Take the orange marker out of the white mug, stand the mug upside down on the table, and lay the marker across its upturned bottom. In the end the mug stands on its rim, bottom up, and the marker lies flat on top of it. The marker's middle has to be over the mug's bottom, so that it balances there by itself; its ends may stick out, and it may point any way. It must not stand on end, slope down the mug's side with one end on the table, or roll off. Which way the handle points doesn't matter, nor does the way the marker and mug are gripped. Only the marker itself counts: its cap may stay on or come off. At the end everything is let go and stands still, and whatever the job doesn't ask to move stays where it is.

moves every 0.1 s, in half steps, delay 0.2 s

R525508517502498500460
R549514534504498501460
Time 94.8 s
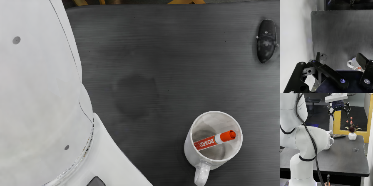C569 R479611256501597477498523597088e363520291

R571520549506496501460
R589526556508496501460
R597530559508498501463
R599532557508498501471
R598534555508500501481
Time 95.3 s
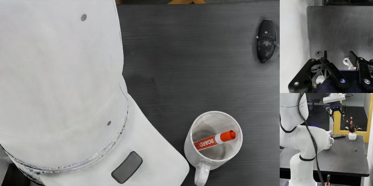C569 R486614262502598480495520598053e369519291

R597534555508500501490
R597536555508500501500
R595538556510498501500
R594542554510498501500
R592542554510498501500
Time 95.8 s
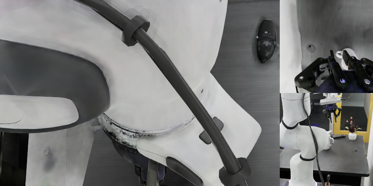C569 R500621271502599484492516598029e385520291

R592546552508498501500
R590550552508496501500
R590552552510496501500
R588556550510496501500
R586560549510496503500
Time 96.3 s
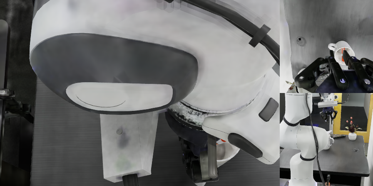C569 R514630280501599489490511599029e400523292

R581558543510494501500
R565544533508494501500
R554540529508494501500
R546534524508496501500
R541530523508496499500
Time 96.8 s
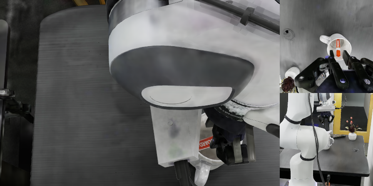C569 R525641288500600494488506599029e413528293

R537526519508496499500
R533522518506496499500
R528518514506496499500
R528516512506496499500
R526514513506496497500
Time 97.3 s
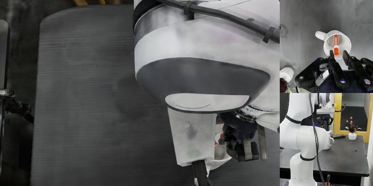C569 R529647290499600497486503599029e420532293

R526514513506496497500
R524514511506498499500
R519508509
R519504507
R517500506
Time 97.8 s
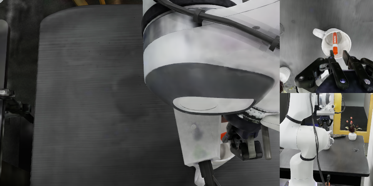C569 R531650292499600498485502599029e422534293

R515498504
R513496504
R511496505
R508498503
R506500501
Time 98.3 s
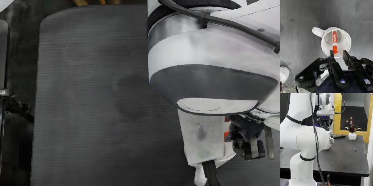C569 R532650292500600499485501599029e423534293

hold
hold
hold
R496498501
R496498501
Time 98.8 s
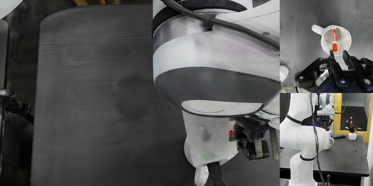C569 R534650293500600500484500599029e424535293

R496498501
R496498501
R496498501
R496498501
R496498501
hold
R494516501500508500500
R488534502500516498500
R488552502500516498500
R490568501500514498500
R498572500499510496500
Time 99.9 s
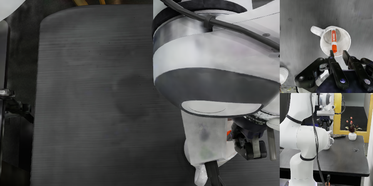C569 R533651293499600500487499599029e425535293

R502572500497508496500
R504568497497506494500
R504566497497506494500
R504550497497504494500
R504538497497504494500
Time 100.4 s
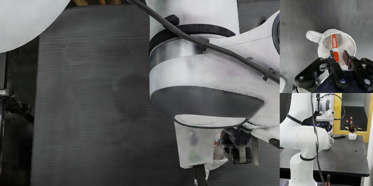C569 R531663293498600501490499599029e428538293

R504522497497504494500
R504512497497504494500
R504506497497504494471
R504506497497504494471
R504506497497504494475
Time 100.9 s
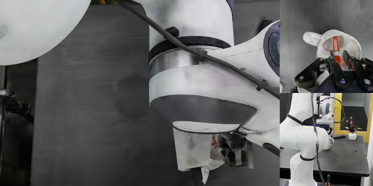C569 R531668293497600501490499600027e431540293

R502506498497504496483
R500506498497502496483
R496506499498500498483
R496506499
R494506499
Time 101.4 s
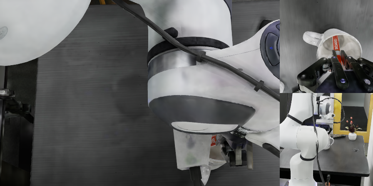C569 R533668293500600501492499600017e431540293

R494506499
R494506499
R494506499
R494506499
R498476498
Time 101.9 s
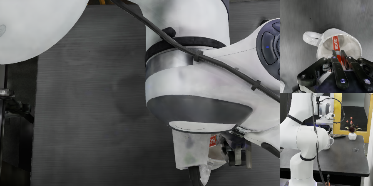C569 R533668293501600500492500600017e430540293

R502448498
R508402499
R512360500
R510332501499502504490
R504324499499504506490
R488366500498518516490
R474410500500528526490
R464454503500536532490
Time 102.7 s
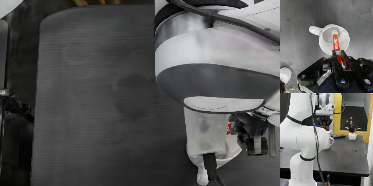C569 R535647294501600501494500600017e424535293

R463480507501540534490
R458496514505542536490
R454506518507544537490
R451516523511546537490
R447520524513546535490
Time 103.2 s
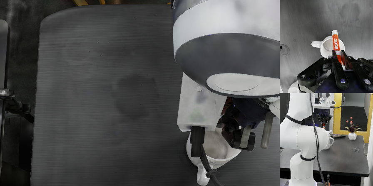C569 R526641294484599502518501598017e423534293

R443526526515544534490
R437528527517544532490
R431534530521544531490
R425538529523546531490
R421542527524546531490
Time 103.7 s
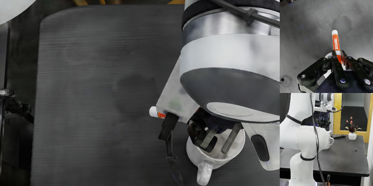C569 R516649298468594514545502589017e427537293

R421542527526546529490
R444524522521532521490
R449524523521532519490
R451528527523536519490
R448536529527542518490
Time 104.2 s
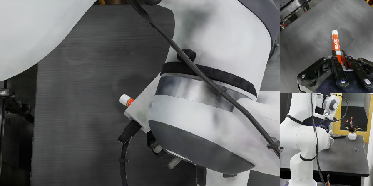C569 R502660301459585534566502575017e428538290

R445546528529544518490
R451548523530546516490
R457546522532546516490
R469542523534546513490
R479536521536546509490
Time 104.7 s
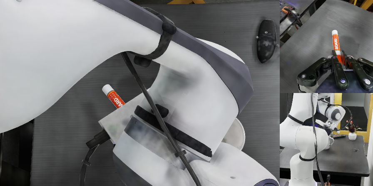C569 R491670304461574555583503556017e429540286

R490536517531536504490
R500530516524526501490
R510524515520516497490
R517512518516510496490
R523506519513506494490
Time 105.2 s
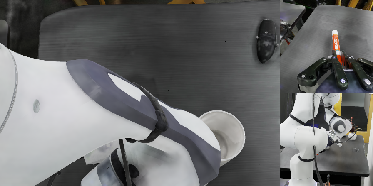C569 R484681305471562573594504534017e433544281

R525502517511502492490
R526500515509502493490
R526500513509502493490
R528504512509502493490
R528510512509502493490
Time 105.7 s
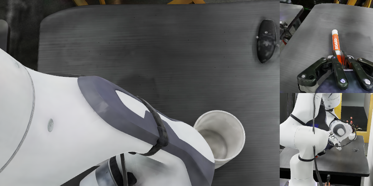C569 R483685306472560575595505531017e435546280

R528506512509500493490
R528504510509500493490
R528504510509500493490
R528504510509500493490
R528504510509500493490
R528504510509500493490
R526504511507500493490
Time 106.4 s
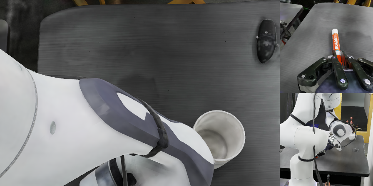C569 R483685306473560575595504531017e435547280

R523504509507500495490
R519504507505500495490
R513504504
R508504503
R506504501
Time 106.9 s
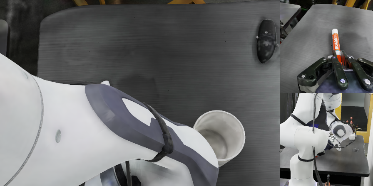C569 R485685307474559577595501531017e436548279

R504504499
R502504500
R502504500
R500504498
R500504498
R500504498
R500504498
R500504498
R500504498
R500504498
R500504498500502500525
R500504498500502500525
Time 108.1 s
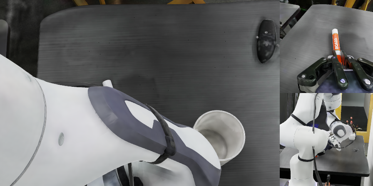C569 R486685308475558577595500531017e436549278

R500504498498500500524
R498496500500500502516
R496490499500498500507
R494490499
R494490499
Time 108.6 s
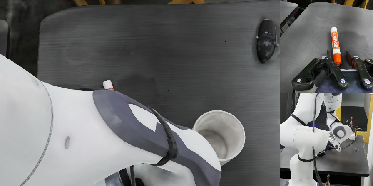C569 R487687308476558578595500530042e437550278

R494490499
R494490499
R494490499
R494490499
R494490499
R494490499
R494490499
R503452492498506500500
R510416483496512501500
R529392460492522501500
R543380444488532500500
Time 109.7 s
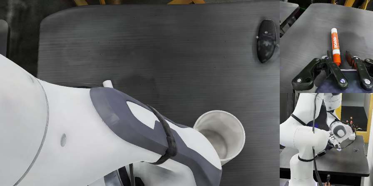C569 R487685307476559577595499531042e435548278

R555388428486538500500
R561402419486540500500
R562428423488538502500
R563450427490534503500
R562468437492530503500
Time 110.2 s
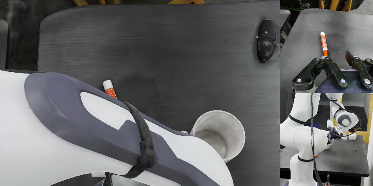C569 R496665295490565575599499514042e425537279

R570482436490530503500
R577488433490532501500
R579490432490532501500
R580496436490532501500
R579504443490532501500
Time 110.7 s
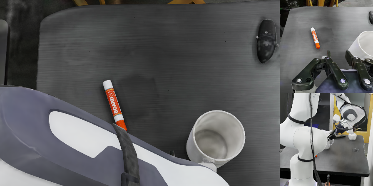C569 R505657283501570572600500498042e421535278

R574512449492532501500
R567516458494528501500
R556520468496522501500
R551528475496522503500
R548532479496522503500
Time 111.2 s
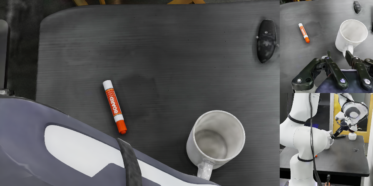C569 R513655274511574566599500484042e421535277

R544536484496524503500
R542536486496522503500
R541536490496522501500
R539536493494522501500
R536532495494520501500
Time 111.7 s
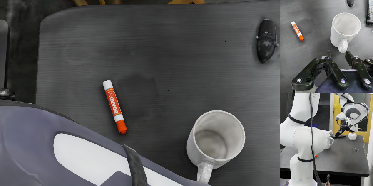C569 R516658270516576563597500475042e422535277

R530528498496516503500
R524524501498512502500
R522520501500510500500
R520520499500510500500
R520520499500510500500
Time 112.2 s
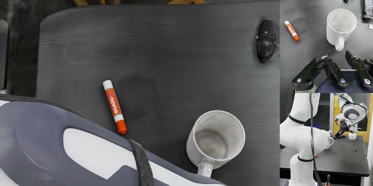C569 R518659270519577561595500470042e423536277

R520520499500508500500
R516520500500506500500
R512514500
R510506499
R510500497
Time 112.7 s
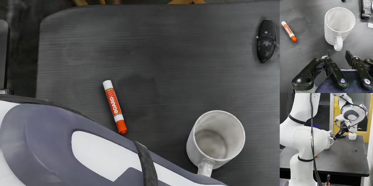C569 R520662270521577560594500467042e424537277

R507496495
R505494495
hold
hold
R496500503
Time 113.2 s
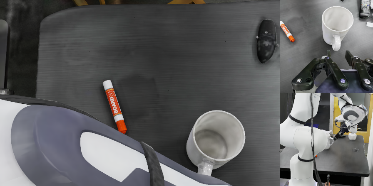C569 R521662269522577559594499466042e425538277

R497500505
R496500503
R496500503
R496500503
hold
R496498503
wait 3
R508514515
R516532528
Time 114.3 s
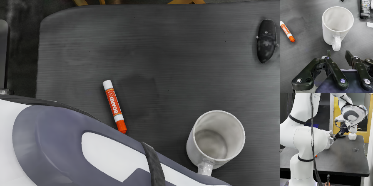C569 R521662270521577560594500467042e425538277

R522550541
R527564547
R527552533
R522536515
R518518501495502497460
R517506494495502495460
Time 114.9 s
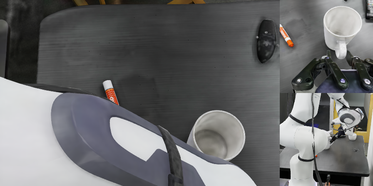C569 R522669277519577561594503467042e429541279

R515502492495502495462
R512502496497502494471
R504502499499500496480
R502502500500500498483
R500502500500500498483
